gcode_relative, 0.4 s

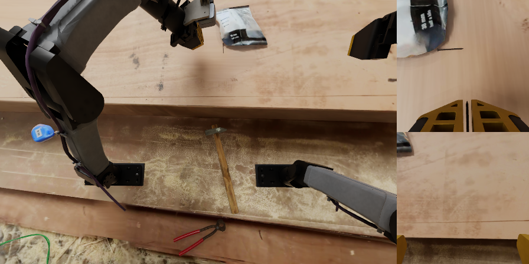R 278 -358 348, 47 -1 -88, 0 -100 1, 93. L 412 -1 206, 0 -65 -76, -100 3 -2, 2. Camera 59 -3 616, 17 1 -98, 1 -100 -1

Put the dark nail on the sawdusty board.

T2 G91 G1 X0.5 Y-0.4 Z0.3 A0.2 B-0.1 C0.2 S0.0
